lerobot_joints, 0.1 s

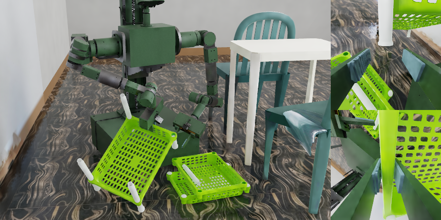R joints -1 72 -21 -77 127 74 13, 377 -158 400, -46 23 -86, 46 -76 -45, 19. L joints -93 -85 145 -112 -15 54 -8, 403 -27 302, 33 -76 -56, -80 -54 27, 60. Camera 1907 -905 1111, -83 44 -34, 47 88 0
{"right_j1.pos": -0.7, "right_j2.pos": 72.3, "right_j3.pos": -21.5, "right_j4.pos": -76.9, "right_j5.pos": 126.5, "right_j6.pos": 74.1, "right_j7.pos": 13.2, "right_grip.pos": 23, "left_j1.pos": -93.1, "left_j2.pos": -84.8, "left_j3.pos": 145.4, "left_j4.pos": -112.4, "left_j5.pos": -15.2, "left_j6.pos": 54.2, "left_j7.pos": -8.2, "left_grip.pos": 69}

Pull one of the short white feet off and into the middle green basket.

{"right_j1.pos": -0.7, "right_j2.pos": 72.3, "right_j3.pos": -21.5, "right_j4.pos": -76.9, "right_j5.pos": 126.5, "right_j6.pos": 74.1, "right_j7.pos": 13.2, "right_grip.pos": 0, "left_j1.pos": -93.5, "left_j2.pos": -85.5, "left_j3.pos": 145.4, "left_j4.pos": -111.6, "left_j5.pos": -15.3, "left_j6.pos": 54.2, "left_j7.pos": -8.1, "left_grip.pos": 52}
